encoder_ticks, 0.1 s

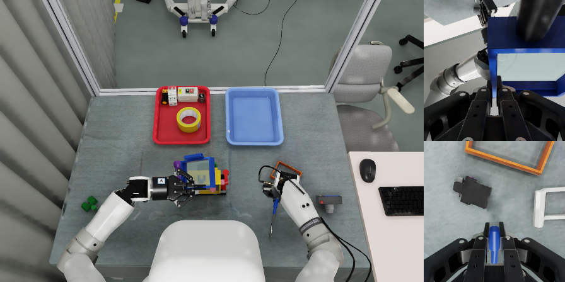R joints -39 -25 45 -65 35 36 75, 429 -282 46, 4 -1 -100, -25 -97 -1, 16. L joints -34 30 -40 -93 116 51 1, 384 9 281, 10 -98 -18, 95 4 31, 7. Camera -14 -23 1292, 49 0 -87, 1 -100 0
1607,1766,2557,1314,2443,2455,2902,16,1657,2388,1596,994,3373,2627,2061,7

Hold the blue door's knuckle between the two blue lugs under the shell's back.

1607,1766,2557,1314,2443,2455,2902,0,1641,2431,1487,947,3389,2573,2145,0
